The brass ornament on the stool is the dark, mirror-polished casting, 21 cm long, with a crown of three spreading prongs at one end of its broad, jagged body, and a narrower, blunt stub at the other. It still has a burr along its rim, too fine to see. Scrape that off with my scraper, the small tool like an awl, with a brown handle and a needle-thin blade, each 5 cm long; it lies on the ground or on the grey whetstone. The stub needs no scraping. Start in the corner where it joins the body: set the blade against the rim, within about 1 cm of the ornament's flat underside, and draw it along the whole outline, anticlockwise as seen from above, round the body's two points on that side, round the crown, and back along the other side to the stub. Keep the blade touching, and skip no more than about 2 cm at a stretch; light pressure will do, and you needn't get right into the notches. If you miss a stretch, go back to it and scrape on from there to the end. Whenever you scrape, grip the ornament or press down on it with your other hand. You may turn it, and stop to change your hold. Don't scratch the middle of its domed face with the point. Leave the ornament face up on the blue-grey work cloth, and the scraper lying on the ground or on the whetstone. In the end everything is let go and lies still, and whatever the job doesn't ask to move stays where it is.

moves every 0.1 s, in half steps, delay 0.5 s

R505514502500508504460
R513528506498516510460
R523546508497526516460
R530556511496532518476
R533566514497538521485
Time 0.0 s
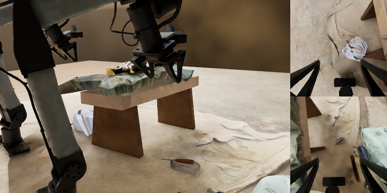C514 R514529416534589529566499425098 L419527521537588531565500424098

R534566517497542521500
R538568519497546521500
R538572519498548519500
R536574518496550518500
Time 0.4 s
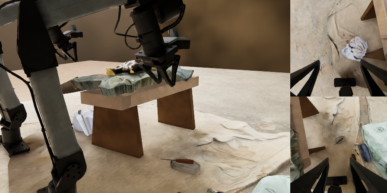C514 R515533416531592526561502420044 L419527521537588531565500424098

R534574517496550518500
R533572519496550518500
R532576516496550518500
R530578517496550520500
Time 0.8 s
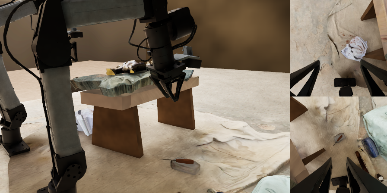C514 R519543418524595518547505412035 L419527521537588531565500424098

R528578517494550519500
R519554511497538512500
R518544510496534509500
R516534509497530507500
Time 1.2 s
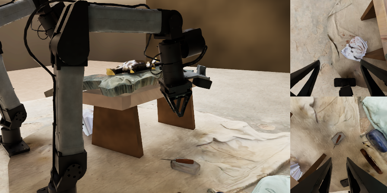C514 R524555420517598511524506403035 L419527521537588531565500424098

R514538508496526509500
R513536510497524507500
R513526510498522504500
R511518509498520504500
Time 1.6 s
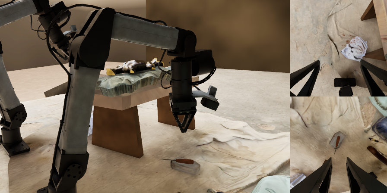C514 R528568423507600505502505400035 L419527521537588531565500424098

R509518508498516504500
R508512506498512504500
R507510505498510504500
R508510508498510504500
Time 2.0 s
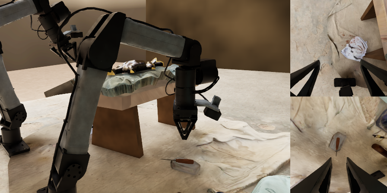C514 R530574424503600502488502401035 L419527521537588531565500424098

R508514508498512504500
R506516507498512504500
R505510504498508504500
R503504503
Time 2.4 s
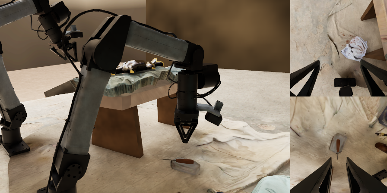C514 R531577424501600501481501402035 L419527521537588531565500424098

hold
hold
hold
hold
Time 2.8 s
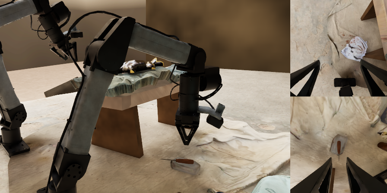C514 R532579425500600501476501403035 L419527521537588531565500424098

R496502500
R494500499
R496500500
hold
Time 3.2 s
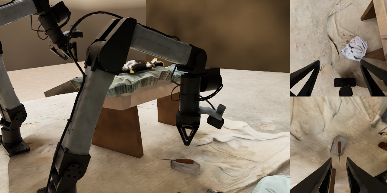C514 R532579425500600501475501403035 L419527521537588531565500424098

hold
hold
hold
R497514501
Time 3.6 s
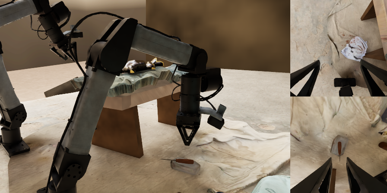C514 R533579425500600500474500403035 L419527521537588531565500424098

R498528499
R498550499
R497564497
R500552500
R505546502
R507540503502498495500
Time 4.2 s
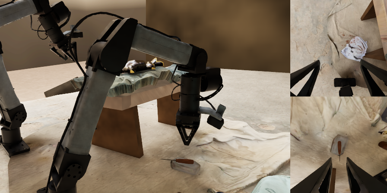C514 R532580425499600500475500403035 L419527521537588531565500424098

R504542502
R502540501
R504534502
R504530502
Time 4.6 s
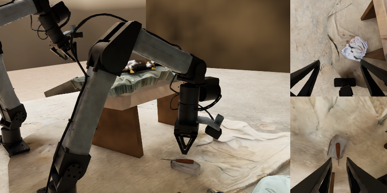C514 R531587425498600499475499403035 L419527521537588531565500424098

R503528499
R501528498
R499530497
R499526497
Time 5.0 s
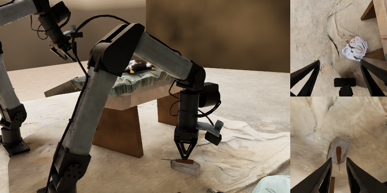C514 R531591425499600500475500403035 L419527521537588531565500424098

R497520497
R499514497
R497510497
R497510497
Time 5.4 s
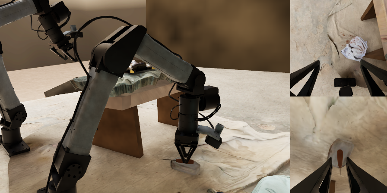C514 R532594425500600501475500403035 L419527521537588531565500424098

R495510496
R497508497
R499504497
hold
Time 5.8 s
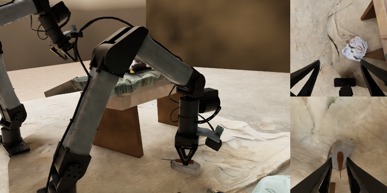C514 R532596425500600501475501403035 L419527521537588531565500424098

hold
R499502497
R499502497
hold
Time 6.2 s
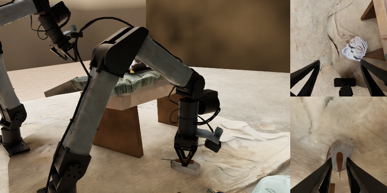C514 R532597425499600500475500403035 L419527521537588531565500424098

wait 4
R499502497500500500464
R499502497500500500465
R498502499500502500486
R498502499499502502487
R498502499499502502487
R498502499499502502487
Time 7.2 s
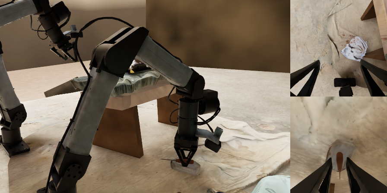C514 R532597425500600500475500403025 L419527521537588531565500424098

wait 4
R498482499
R496460498502500501490
R482432490504498500490
R468404484507496499490
R445380471513494495490
R421372461516492494490
R408398455515490496490
R414420456514490497490
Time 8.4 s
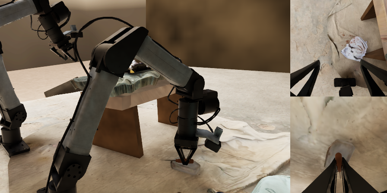C514 R532597425500600500476500403013 L419527521537588531565500424098

R422440459513490499490
R446456474512492499490
R445454476512492497490
R439454475513492495490
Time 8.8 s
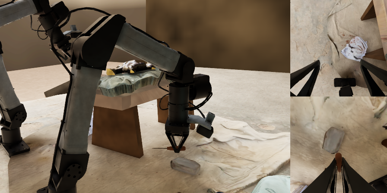C514 R522583421502600504480504402013 L419527521537588531565500424098

R426448470514490493490
R442452477511494494490
R441456481511492496490
R435462480511492496490
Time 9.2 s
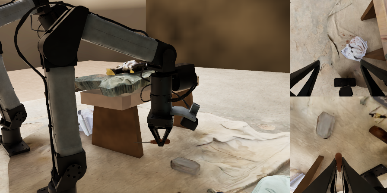C514 R511576414502600508485508401013 L419527521537588531565500424098

R419462475512490497490
R434462482511492496490
R431466487510490498490
R424472493509488500490
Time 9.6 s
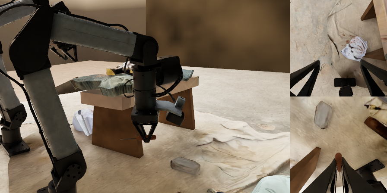C514 R502571410505599512489512401013 L419527521537588531565500424098

R407472492510486498490
R426472494510490498490
R425478496508492501490
R420484498507492505490
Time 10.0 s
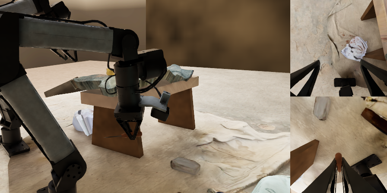C514 R492566405507598516494516402013 L419527521537588531565500424098

R407486498507488505490
R430484496505496502490
R431486494505496504490
R428490495504494506490
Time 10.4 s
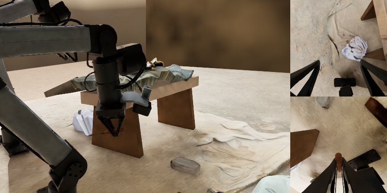C514 R480564404508598520504520402013 L419527521537588531565500424098

R416494498504488506490
R439492495505498504490
R442494498502502505490
R441496505502502505490
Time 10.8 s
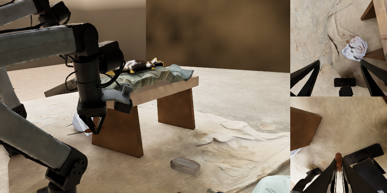C514 R467563405504597523515522404013 L419527521537588531565500424098

R423498510502490505490
R451496511502504505490
R454500521503506503490
R448506530504502502490
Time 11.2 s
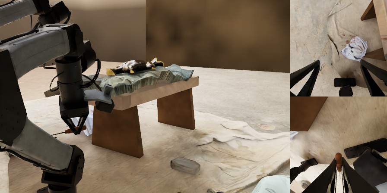C514 R454563405498597523530523407013 L419527521537588531565500424098

R429510532502486501490
R426516544501486498490
R429520552501484498490
R431522553503482499490
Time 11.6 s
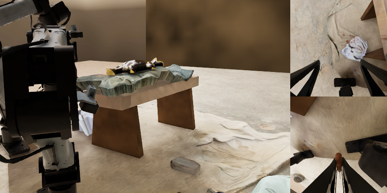C514 R443564405493598519541521411013 L419527521537588531565500424098

R435526554503478499490
R434530556501474498490
R438528556503472499490
R439532559500472500490
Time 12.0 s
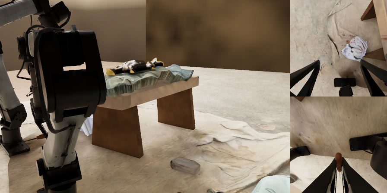C514 R435568407493599514550515415013 L419527521537588531565500424098

R436532561501470503490
R435530563501470503490
R437536560502472505490
R444536552503476508490
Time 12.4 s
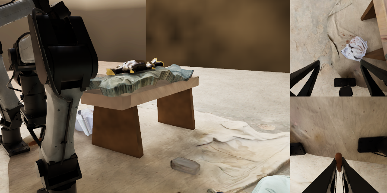C514 R425575414498600507561507421013 L419527521537588531565500424098

R454532545505480509490
R462528536507486510490
R470522528507490510490
R476520520503494508490
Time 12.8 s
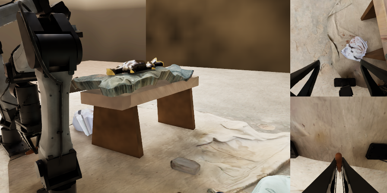C514 R418587421503600499572497431013 L419527521537588531565500424098

R483518514502496505490
R484512512502498505490
R487508510
R490508509
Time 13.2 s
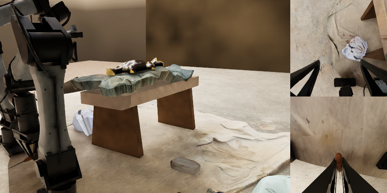C514 R413594426503600499579497438013 L419527521537588531565500424098

R490510507
R491510505
R490508507
R490502507
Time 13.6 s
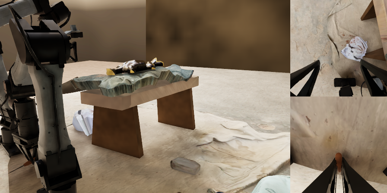C514 R412599427502600500580498440013 L419527521537588531565500424098

R490496507
R490492507
R491492505
R491492505
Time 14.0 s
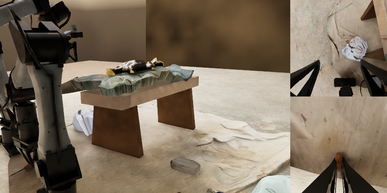C514 R412601427502600500580498440013 L419527521537588531565500424098

R491492505
R493492506
R493492506
R493492506
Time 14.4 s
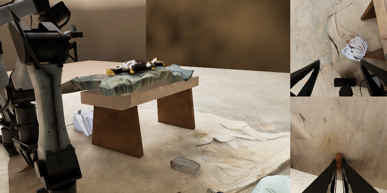C514 R412602427501600500580499440013 L419527521537588531565500424098

R496494505
R498496504
hold
hold
hold
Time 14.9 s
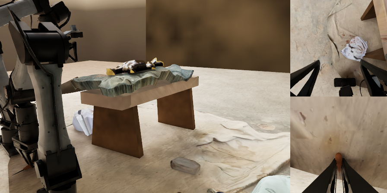C514 R411602428500600500580500440013 L419527521537588531565500424098

hold
R501500498500500500529
R500500500500500500529
R500500500500500500523
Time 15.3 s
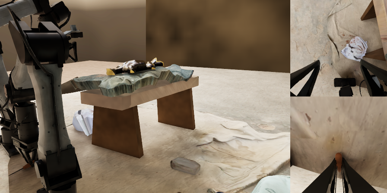C514 R411601428500600501580501440013 L419527521537588531565500424098

hold
hold
hold
hold
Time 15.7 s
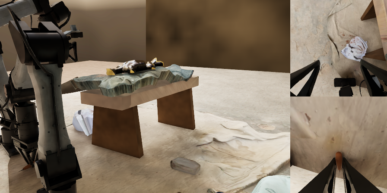C514 R411601428500600500580500440029 L419527521537588531565500424098

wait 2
R499478502
R498456504
R499430506503500499500
R503412503505500498500
R508424497506500496500
R517422496510500491500 L498510484496498500460
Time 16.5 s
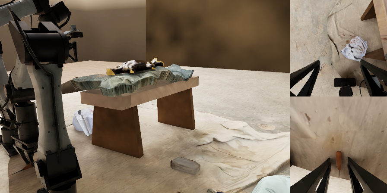C514 R411601428500600500580500440041 L419527521537588531565500424098

R524422495512500488500 L495520467493496501460
R524410500517500486500 L494526454488494501463
R530402507523500486539 L491528441486490503483
R536404507527502483539 L488532433485488504491
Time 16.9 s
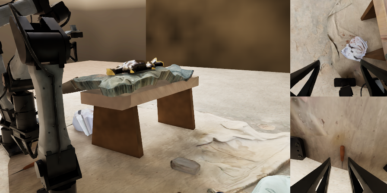C514 R409592430499600502580502440041 L419527521537588531565500424098

R544406508529502480520 L484540427481486505500
R537434505522502484500 L483530449485486504500
R540434509523502482500 L481530448485486504500
R544432510525502483500 L483536440484486506500
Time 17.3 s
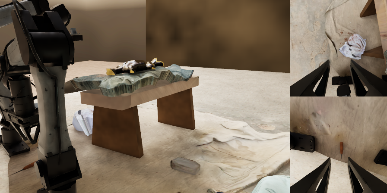C514 R410582431501600506581503441041 L419530517536589528565498424051

R546414514531502483500 L481548424480486506500
R538428512528502486500 L482534442484486506500
R545428513529502484500 L480532445484484506500
R550430515530504482500 L480536441482482507500
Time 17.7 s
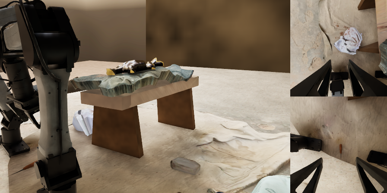C514 R413567432507598519581505442080 L419535506534592521568492427042

R555420520532504481500 L477548427479484508500
R546432516528502486500 L478536445483484508500
R549430517529504484500 L478534445482484507500
R555432520530504481500 L478536440481484509500
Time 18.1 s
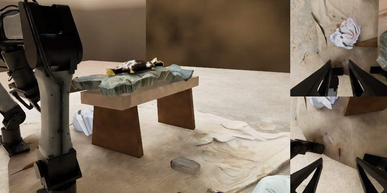C514 R418557434513595529581507442080 L417541495532594515570487430042

R561420525534504478500 L476546424476486509500
R552434521530504482500 L479532443481486509500
R555432520529504480500 L479532443481484509500
R558432521529506478500 L482536437478484510500
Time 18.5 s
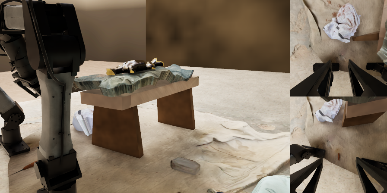C514 R423548436519590540581509442080 L415547485529595507573483434042

R564422524532508477500 L480546421473486512500
R553434519528506482500 L485532443479484508500
R555436515527508479500 L492530444480484506500
R558438517526510476500 L494536439479484508500
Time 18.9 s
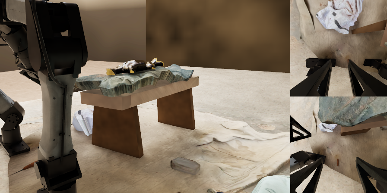C514 R429539438526583549581509442080 L413552475526597500576480438042

R565432520527512473500 L493548425475488511500
R553442514523510477500 L495534446481486509500
R553450513521512477500 L502534446482486507500
R556456511520514474500 L503536438482488507500
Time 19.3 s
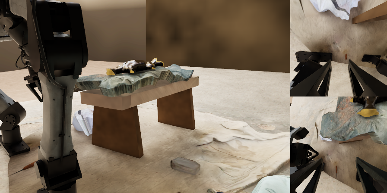C514 R436531441533576556580509441080 L410558465521597491578478442042

R564456513521518472500 L500548426481492509500
R550464511519514478500 L503536444485490509500
R548472510517516477500 L508536447486490507500
R550480511517518477500 L510540441486492507500
